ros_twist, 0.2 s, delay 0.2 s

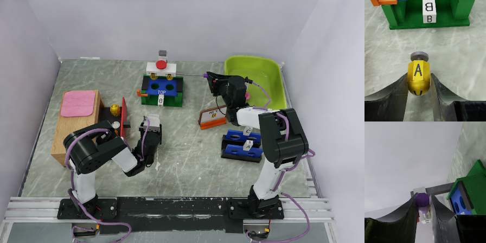R 500 -149 180, 96 20 -21, -22 1 -98, 16. L 327 85 48, 97 -7 -22, -8 -100 -3, 30. Camera -178 0 946, 51 -3 -86, -1 -100 4

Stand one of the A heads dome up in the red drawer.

right_twist: {linear: {x: 0.000, y: 0.000, z: 0.000}, angular: {x: 0.00, y: 0.00, z: 0.00}}
right_gripper: {position: 0.009}
left_twist: {linear: {x: 0.002, y: 0.002, z: 0.092}, angular: {x: 0.02, y: 0.15, z: 0.00}}
left_gripper: {position: 0.000}
